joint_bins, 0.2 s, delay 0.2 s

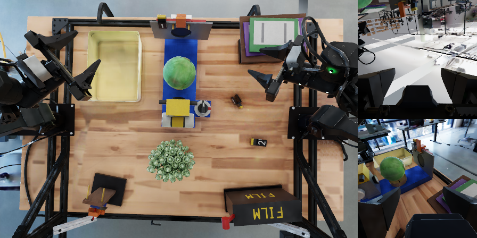R joints -42 44 27 -9 -14 -1, 169 -215 194, 41 80 -43, 87 -49 -9, 67. L joints 28 30 23 8 -10 9, 161 224 291, 62 -78 1, 77 62 16, 74. Camera -14 -5 737, 3 2 -100, 2 -100 -2

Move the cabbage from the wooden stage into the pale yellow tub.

129 135 131 129 124 123 195 129 135 132 123 132 130 212
